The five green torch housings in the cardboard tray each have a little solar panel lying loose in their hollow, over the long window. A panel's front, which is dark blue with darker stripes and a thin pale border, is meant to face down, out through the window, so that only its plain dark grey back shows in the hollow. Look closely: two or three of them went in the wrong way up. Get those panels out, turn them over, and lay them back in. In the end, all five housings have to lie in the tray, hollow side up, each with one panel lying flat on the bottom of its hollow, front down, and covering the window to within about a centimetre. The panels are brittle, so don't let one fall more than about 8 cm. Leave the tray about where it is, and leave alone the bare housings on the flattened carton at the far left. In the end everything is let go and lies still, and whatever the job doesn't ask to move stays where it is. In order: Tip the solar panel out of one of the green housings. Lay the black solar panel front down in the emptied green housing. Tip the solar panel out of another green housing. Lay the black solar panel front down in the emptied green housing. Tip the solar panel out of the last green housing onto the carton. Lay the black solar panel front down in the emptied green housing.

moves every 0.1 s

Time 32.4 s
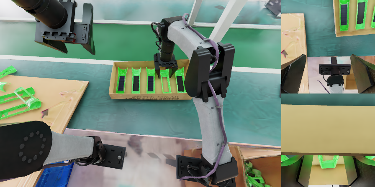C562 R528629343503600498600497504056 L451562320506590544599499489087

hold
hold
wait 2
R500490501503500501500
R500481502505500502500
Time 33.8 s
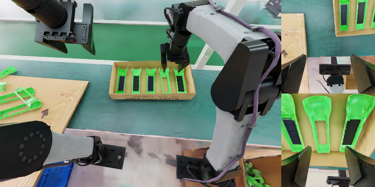C562 R535611338499598518600502498064 L451562320506590544599499489087

R538471507522505499500
R538472507522504497500
R538471506522504496500
R544473501522504496500
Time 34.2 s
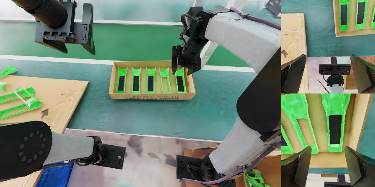C562 R544611335500597526600502493064 L451562320506590544599499489087

R549471501522505495500
R551471502522505494500
R550471502521505494500
R536473506518503494500
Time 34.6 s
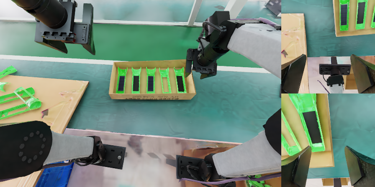C562 R560610330504593536599501484064 L451562320506590544599499489087

R537474506517503494500
R540474505517503494500
R548475500517505493500
R539473503516504494500
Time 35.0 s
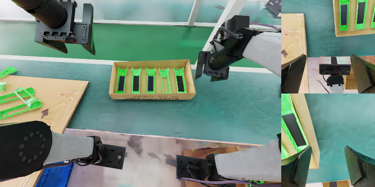C562 R570611327509591540598500479064 L451562320506590544599499489087

R536472506516502494500
R539472508516502494500
R546474504516504494500
R551474504516505493500
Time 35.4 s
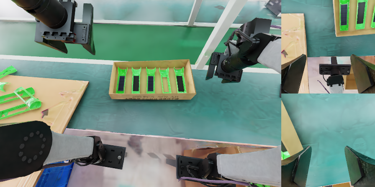C562 R584611325515588544596498470064 L451562320506590544599499489087

R549474506516503493500
R547473509516501493500
R548474509515501493500
R549476508514500493500
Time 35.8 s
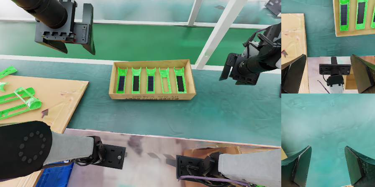C562 R596610324520585548593498464064 L451562320506590544599499489087

R549480508513500493500
R550483509512500493500
R551486511511499493500
R552486512511499492500
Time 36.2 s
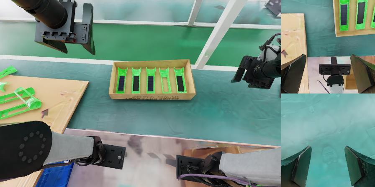C562 R612612321524584549591498459064 L451562320506590544599499489087

R554482514512499491500
R556477516513499490500
R557475516513499490500
R557477515512499490500
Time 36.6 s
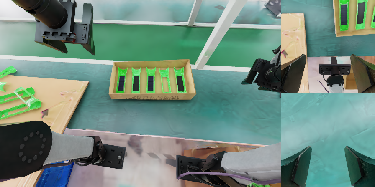C562 R624614320527582551590498456064 L451562320506590544599499489087

R557479513511499490500
R557480513511499490500
R558479512510499489500
R558479512510499489500
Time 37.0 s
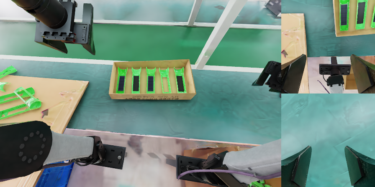C562 R640617319531580552588497452064 L451562320506590544599499489087

R558478511510499489500
R559479510510499489500
R559481509509499490500
R559481509509499490500
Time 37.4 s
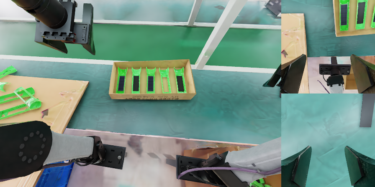C562 R653619319534578553586497449064 L451562320506590544599499489087

R558483508508499490500
R556484506508499490500
R555486505507499491500
R552489504506500492500
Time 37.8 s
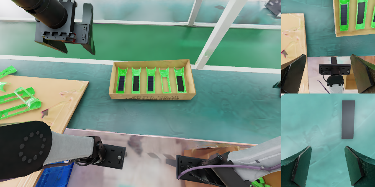C562 R670623319538575554584496446064 L451562320506590544599499489087

R546491503505500493500
R537492501504499495500
R526489501503498495500
R518490501502498497500
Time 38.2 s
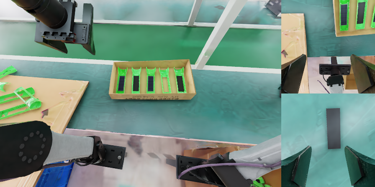C562 R678626318539575553583496444064 L451562320506590544599499489087

R512492501502498498500
R510493501502498498500
R509494500502498498500
R509493500502498498500
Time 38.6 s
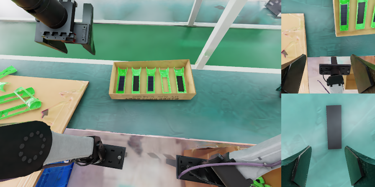C562 R678629318537577552583498444064 L451562320506590544599499489087

R510492500502498497500
R510492501502498497500
R510492501502498497500
R510490501502498497500
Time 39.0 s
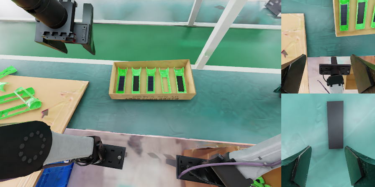C562 R677632317535578551583499444064 L451562320506590544599499489087

R511488501503498496500
R512485502503498496500
R512483503503498495500
R512483503503498495500
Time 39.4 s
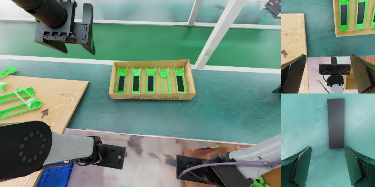C562 R677633317535579551583499444064 L451562320506590544599499489087

R512483503503498495500
R511484503503498495500
R508489501502498497500
R504494501
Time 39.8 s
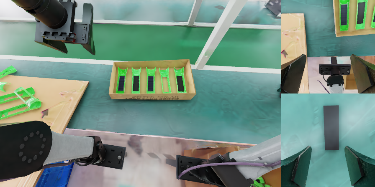C562 R679630317536577553584498445064 L451562320506590544599499489087

R502496502
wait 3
R500503499
R502506498500501501500
R502506498
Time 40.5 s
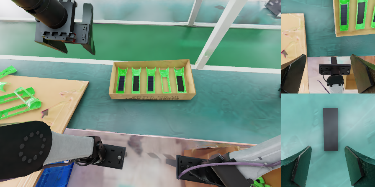C562 R680629318537576554584498446064 L451562320506590544599499489087

R503508497
R505509496499502502500
R505507496
R504508496
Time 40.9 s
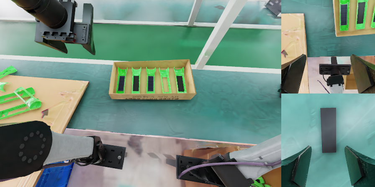C562 R681631317536576553584498446064 L451562320506590544599499489087

R500510496
R499512496499501502500
R498514496498501503500
R498516496498501503500
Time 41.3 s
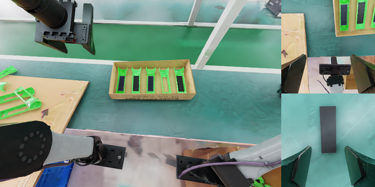C562 R681632317536577553584498446064 L451562320506590544599499489087

R498515496498501503500
R498513496499501503500
R498512496499501502500
R499509497499501502494
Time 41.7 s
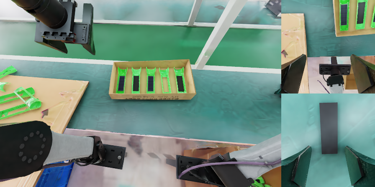C562 R681635317534578552584500446064 L451562320506590544599499489087

R499509497499501502494
R499508497499501502488
R498509497499501502488
R498508497499501502488
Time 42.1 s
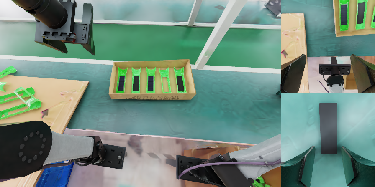C562 R681635317534578552584500446049 L451562320506590544599499489087

R498508497499501502488
R497508498499501502488
R497508498499501502488
R496508498498501502488
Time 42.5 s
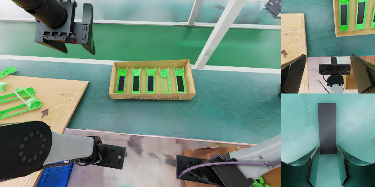C562 R682635316535578553584499446033 L451562320506590544599499489087

R496508498498501502488
R496508498498501502488
R496508498498501502494
R500500500500500500494
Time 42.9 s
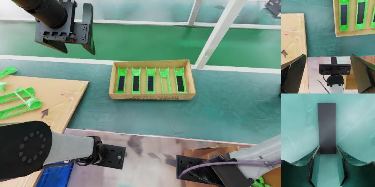C562 R682635316535578553584499445030 L451562320506590544599499489087

R500500500500500500494
R500499500500500500504
R499498500
R499497499
R499496499
R499496499
R498495499
R498494499
R498493498
R498492498
R497491498
R497491498
R499481499501500498500
R500471500502500496500
R501457501503500494500
R503443502505500491500
R495434503506500490500
R488426504507499489500
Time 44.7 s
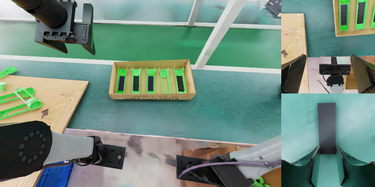C562 R680633315534578552584500445030 L451562320506590544599499489087

R492430505507499488500
R486433507508499488500
R475442509507498490500
R467447509507498491500
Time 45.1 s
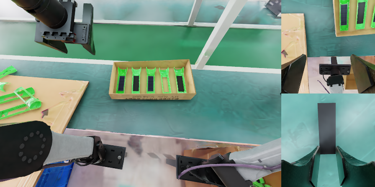C562 R671627314533578553585500447030 L451562320506590544599499489087

R467446512507498490500
R468444511508498489500
R468446509508499489500
R482451508508500489500
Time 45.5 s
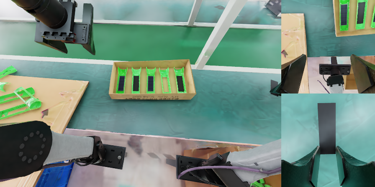C562 R657623315529578555587502451030 L451562320506590544599499489087

R482453507508500490500
R478456507507500490500
R467458505506499492500
R478456507507500491500
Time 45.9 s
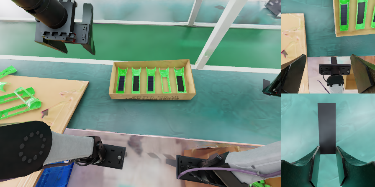C562 R646621316527578556589503454030 L451562320506590544599499489087

R479455508508500490500
R476458505508501491500
R467461503507500492500
R478461505507500492500
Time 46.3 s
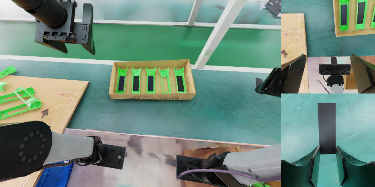C562 R635618316525578557590504456030 L451562320506590544599499489087

R478460507508500492500
R475462504508500492500
R465464501507500493500
R476463504508500493500
